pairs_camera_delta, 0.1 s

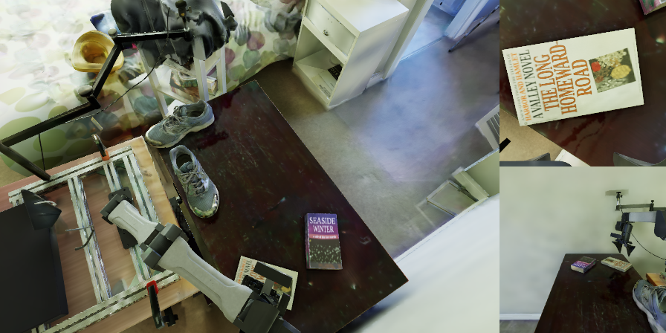R 15 397 774, 11 23 97, 91 37 -19, 73. Camera 932, 0 -44 -90

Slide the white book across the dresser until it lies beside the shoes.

position x=+7 y=-4 z=+0 rotation rx=+0.1 ry=+2.8 rz=+3.6 grip=+1
